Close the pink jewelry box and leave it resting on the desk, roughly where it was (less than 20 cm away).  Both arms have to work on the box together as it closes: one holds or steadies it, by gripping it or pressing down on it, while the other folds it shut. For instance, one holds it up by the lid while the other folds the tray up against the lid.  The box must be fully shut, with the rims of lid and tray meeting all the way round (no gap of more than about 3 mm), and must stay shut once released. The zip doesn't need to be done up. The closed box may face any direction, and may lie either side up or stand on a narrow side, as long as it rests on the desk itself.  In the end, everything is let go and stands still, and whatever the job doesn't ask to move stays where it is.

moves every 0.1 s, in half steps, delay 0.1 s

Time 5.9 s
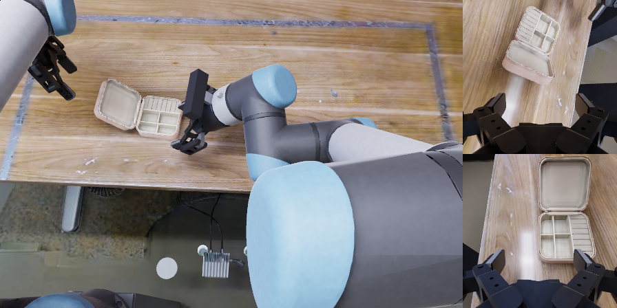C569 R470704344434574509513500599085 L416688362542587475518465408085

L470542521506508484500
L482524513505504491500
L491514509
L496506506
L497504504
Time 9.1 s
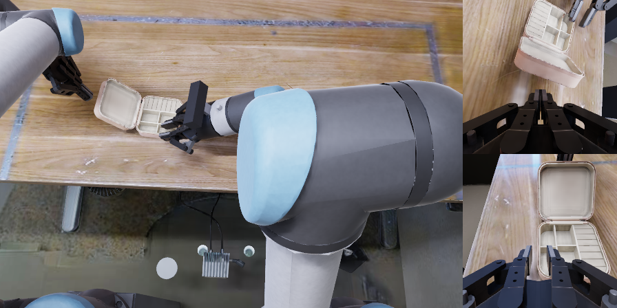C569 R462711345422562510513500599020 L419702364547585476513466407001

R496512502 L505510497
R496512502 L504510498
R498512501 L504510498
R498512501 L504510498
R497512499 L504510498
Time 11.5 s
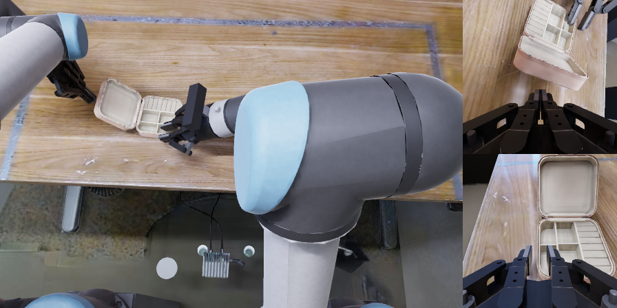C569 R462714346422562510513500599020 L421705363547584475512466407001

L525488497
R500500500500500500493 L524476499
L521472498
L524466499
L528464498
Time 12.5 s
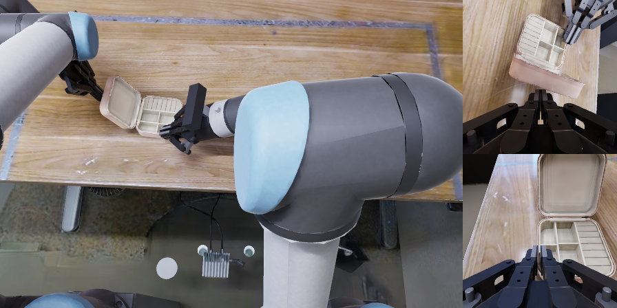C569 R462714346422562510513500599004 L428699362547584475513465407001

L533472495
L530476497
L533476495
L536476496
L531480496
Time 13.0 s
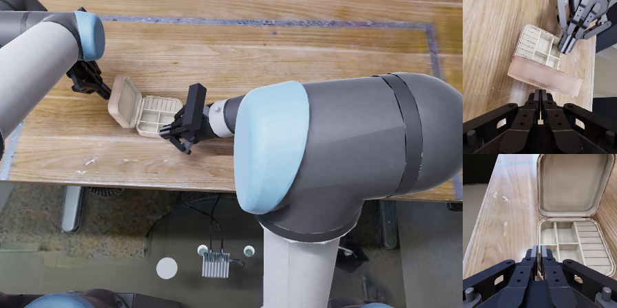C569 R462714346422562510513500599004 L433696362547584475513465407001

L536480496
L538480495
L534482497
L538484495
L540486496
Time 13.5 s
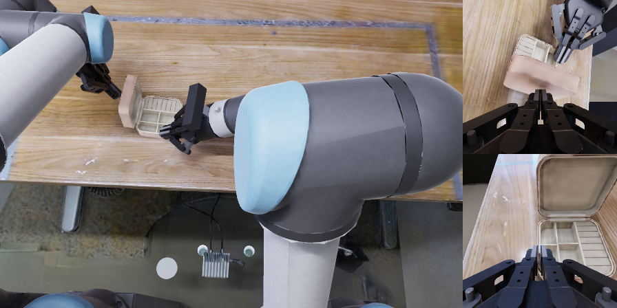C569 R462714346422562510513500599004 L438694361547584475513465407001

L536488496
L539488497
L542490495
L539492497
L540494496
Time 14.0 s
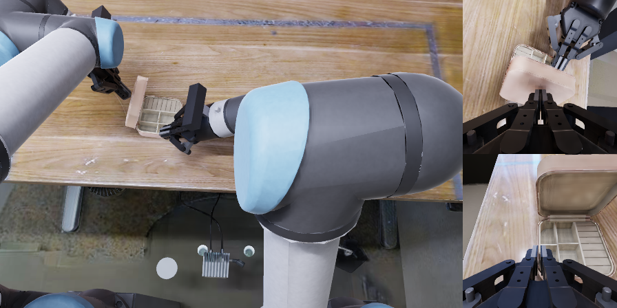C569 R462714346422562510513500599004 L444694360547584475513465407001

L540496496
L539498497
L539500497
L536502496
L532502498
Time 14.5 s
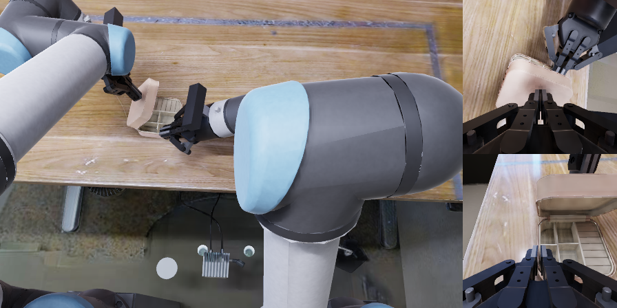C569 R462714346422562510513500599004 L450694359547584475513465407001

L530502497
L526502499
L523502498
L521502498
L520502499
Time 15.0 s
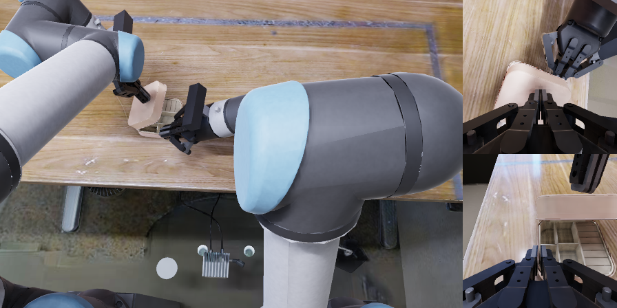C569 R462714346422562510513500599004 L454695358547584475513465407001

L517502498
L515504499
L513502500
L512504501
L511504499
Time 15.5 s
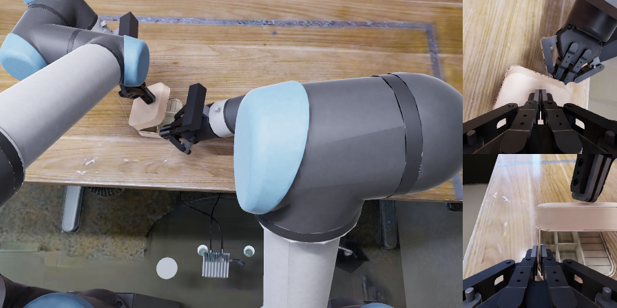C569 R462714346422562510513500599004 L456696358547585475513466407001

L511504499
L509504500
L509504500
L507504501
L507504501
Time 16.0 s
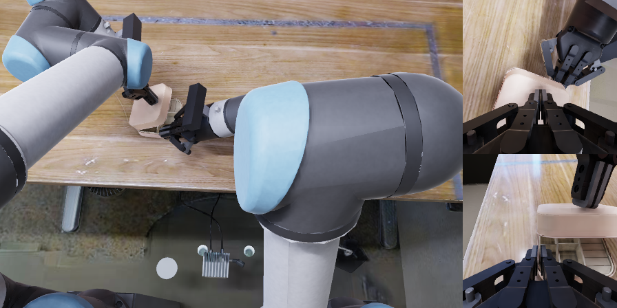C569 R462714346422562510513500599004 L457697358547585475513466407001

L507504501
L506504499
L508504498
L508504498
L509504500
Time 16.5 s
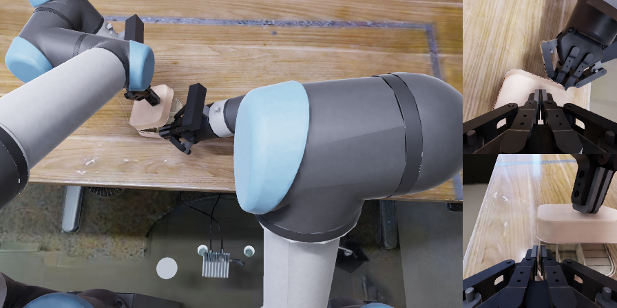C569 R462714346422562510513500599004 L458697358547585475513466407001

L507504501
L507504501
L504504500
hold
hold
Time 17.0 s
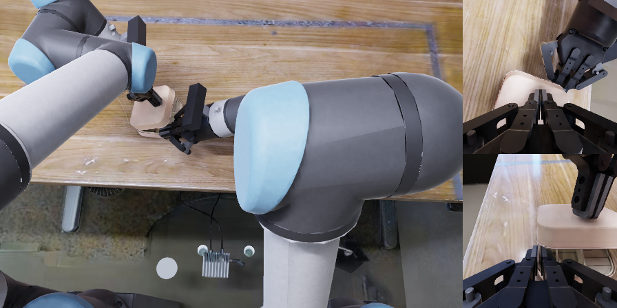C569 R462714346422562510513500599004 L459698358547585475513466407001

hold
hold
hold
R500498500500500500514
R500498500500500500511
R502496499500500500511
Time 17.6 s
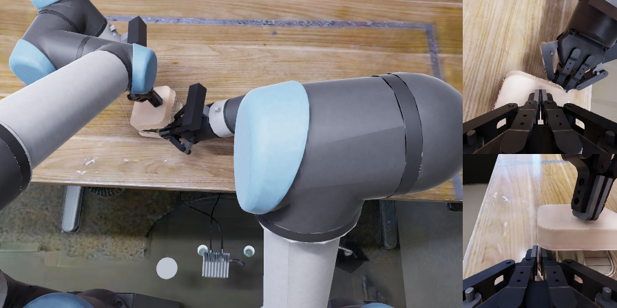C569 R462714346422562510513500599004 L459698358547585475512466407001

R502494499500500500511
R506488499
R511482499
R517478498
R523478498
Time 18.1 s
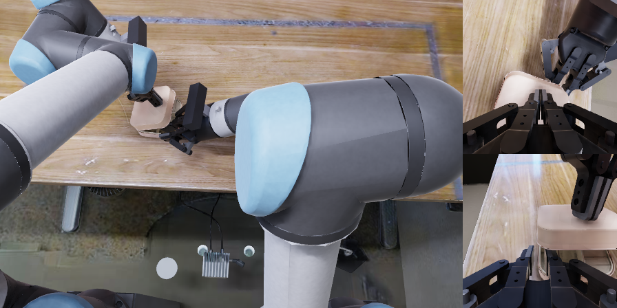C569 R462713346422562510513501599015 L459698358547585475512466407001

R532480493
R538484491 L503500501
R536488492 L503502501
R535492485 L506504499
R532496483 L509508500
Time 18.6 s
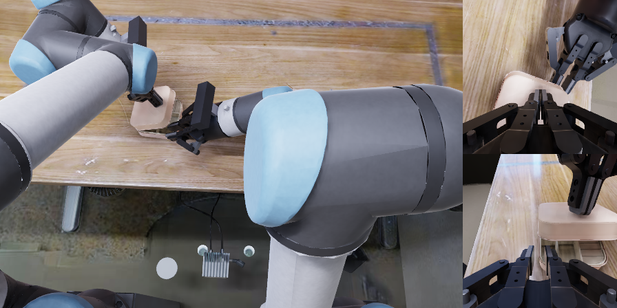C569 R467711345422562510513501599015 L460698358547585475512466407001

R529498482 L511510499
R523506482 L513512498
R517512485 L514514498
R514514487 L514514498
R509516491 L512514497
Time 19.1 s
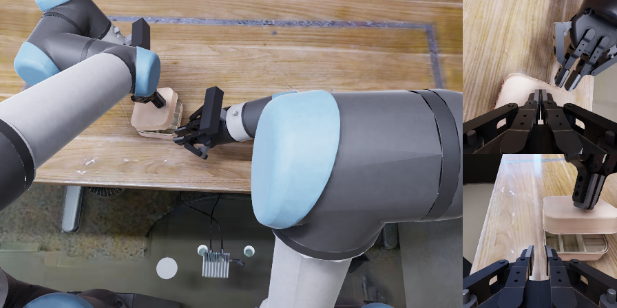C569 R471712342422562510513501599015 L461700358547585475512466407001

R506518495 L510512497
R503520496 L508512498
R502516499 L506508499
R500516500 L504510500
R498514501 L504508500
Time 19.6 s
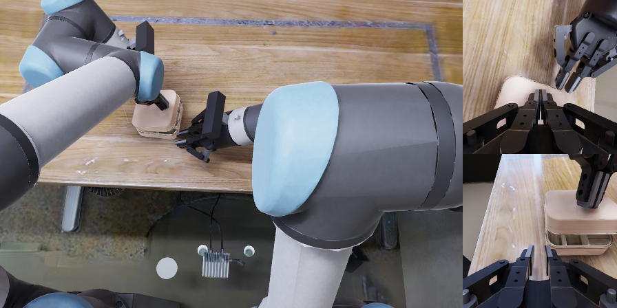C569 R471715341422562510513501599015 L463701357547585475512466407001

R498514501 L504510500
R498512501 L504508498
R496508500 L504508498
R492506502 L505508497
R492504502 L505510497
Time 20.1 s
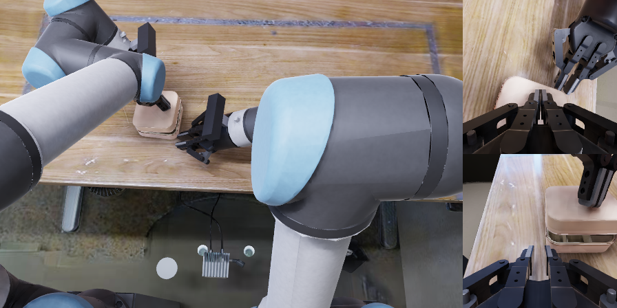C569 R471717341422562510513501599015 L463702357547585475512466407001

R491502504 L506510499
R493502503 L504508500
R494500505 L504508500
R494500505 L502506499
R494498505 L502508499
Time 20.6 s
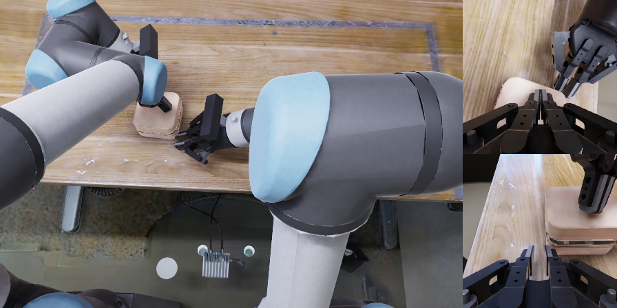C569 R470717342422562510513501599015 L464704357547585475512466407001

R493498503 L502508499
R495498503 L504508498
R495500503 L504508498
R495500503 L504508498
R495500503 L502508499
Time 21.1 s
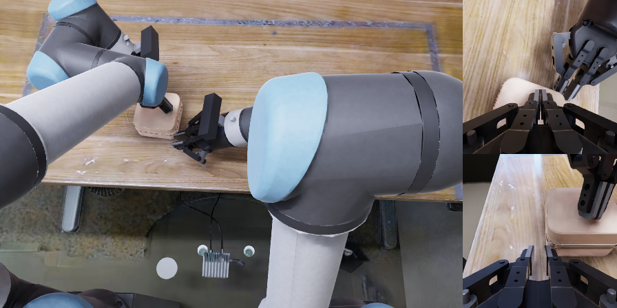C569 R469717342422562510513501599015 L464705357547585475512466407001

R495500504 L502508499
R497498504 L502508499
R497498504 L502506499
L502506499
hold
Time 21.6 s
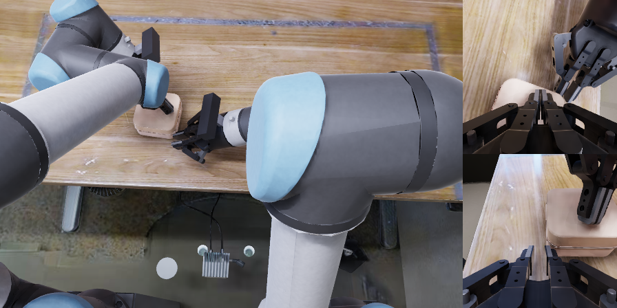C569 R469717342422562510513501599015 L465705357547585476513466407001

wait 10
R503500496 L500502500
R506498495 L500500500
R509498491 L499498498
R511496490
R509496491 L500498500
R514486491 L500486500
R516478492 L500476500
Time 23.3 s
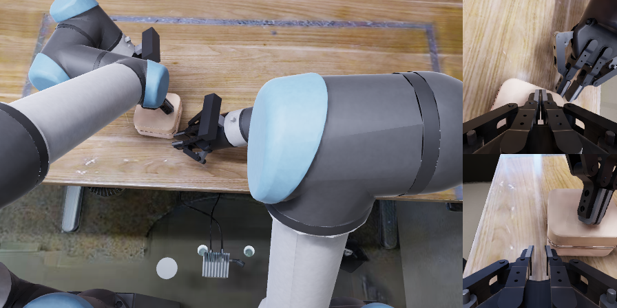C569 R469716342422562510513500599015 L465705357547585475513466407001

R517476494 L500472500
R515480495 L501474502
R511486495 L501480502
R507492497 L501486502
R505496496 L501490502
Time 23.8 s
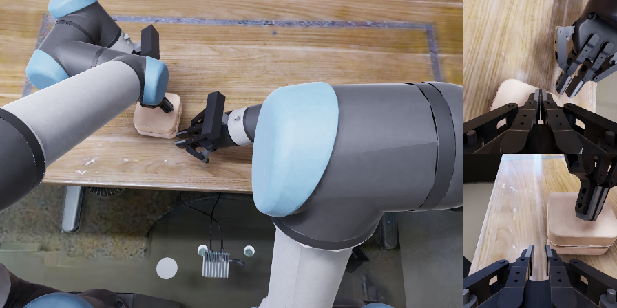C569 R471714341422562510513500599015 L465703357547584475513465407001

R503498496 L502492504
R503500496 L502492504
R503500496 L500492504
R503500496 L499494503
R503500496 L499494503
R503500496 L499496503
R503500496 L499496503
L499496503
L499496503
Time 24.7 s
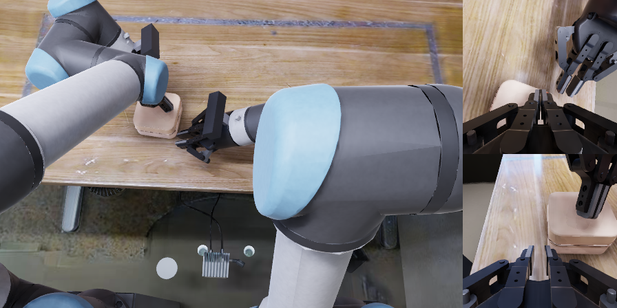C569 R472713341422562510513500599015 L465702357547584475513465407001

L499496503
L499496503
hold
hold
hold
R503488501500500500540 L498488501501500502540
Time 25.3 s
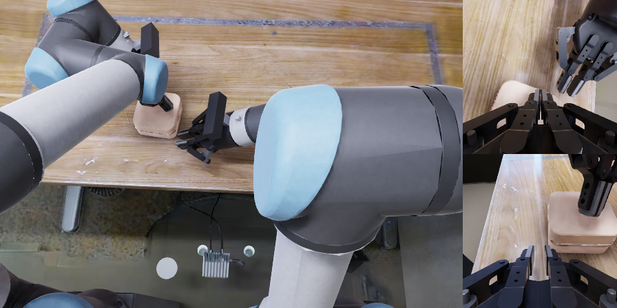C569 R472713341422562510513501599015 L465702357547585475512466407001

R506478499500500500540 L496478502500500500540
R511466499500500500540 L495466503500500500540
R513460498500500500540 L495460503498500501540
R514456498500500500540 L493456503498500501540
R514454498501500502540 L493454503500500500540
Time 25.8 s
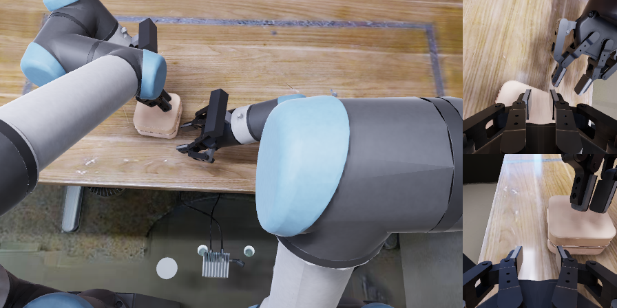C569 R473709341422562510513500599055 L464698357547585475513466407038

R513464498501500502530 L495462503500500500540
R508474498501500502530 L496474502500500500540
R506486499500500500519 L498484501500500500540
R502492499500500500506 L500492500500500500529
R502496499 L500498500500500500515
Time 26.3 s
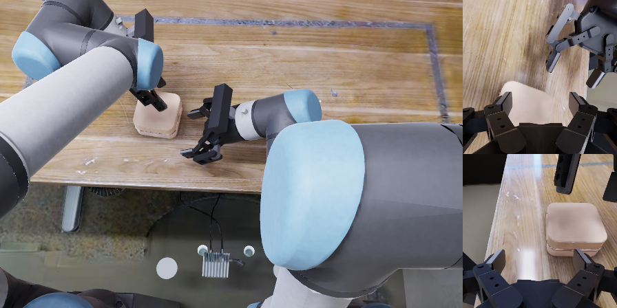C569 R474705341422562510513500599085 L463693358547585475513466407080

L499500498500500500506
hold
hold
hold
hold
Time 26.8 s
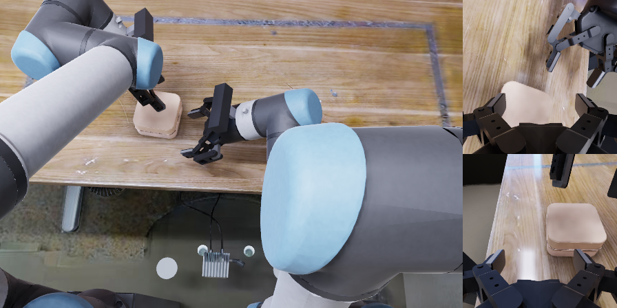C569 R474705340422562510513500599085 L463693358547585476512466407085

hold
hold
hold
hold
hold
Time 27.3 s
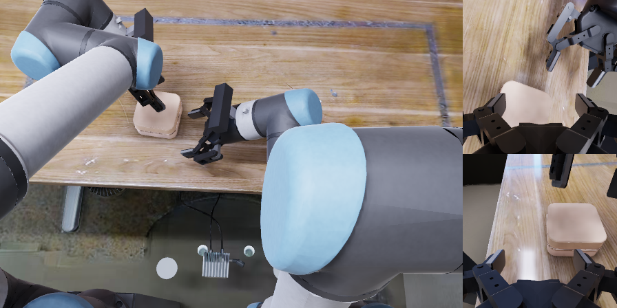C569 R475705340422562510513500599085 L463693358547585475512466407085

hold
hold
hold
hold
hold
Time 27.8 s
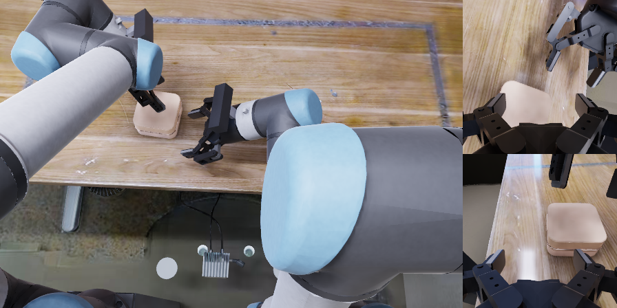C569 R475705340422562510513500599085 L463693358547585475512466407085

done
